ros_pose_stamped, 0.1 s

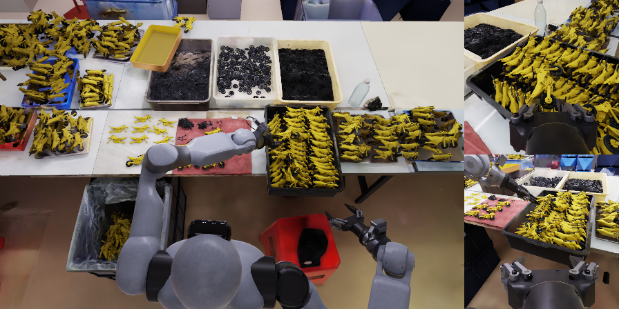R 300 -451 206, 74 32 -59, 39 -92 -1, 90. L 655 -257 133, 45 -62 -64, -81 -59 1, 33. Camera -85 -47 1274, 49 1 -87, 5 -100 1
right_pose: {position: {x: 0.2997, y: -0.4507, z: 0.2060}, orientation: {x: -0.875, y: -0.174, z: -0.441, w: 0.094}}
right_gripper: {position: 0.0898}
left_pose: {position: {x: 0.6547, y: -0.2565, z: 0.1327}, orientation: {x: 0.809, y: -0.408, z: 0.375, w: 0.194}}
left_gripper: {position: 0.0331}

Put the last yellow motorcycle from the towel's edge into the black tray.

left_pose: {position: {x: 0.6613, y: -0.2487, z: 0.1327}, orientation: {x: 0.812, y: -0.404, z: 0.378, w: 0.188}}
left_gripper: {position: 0.0177}
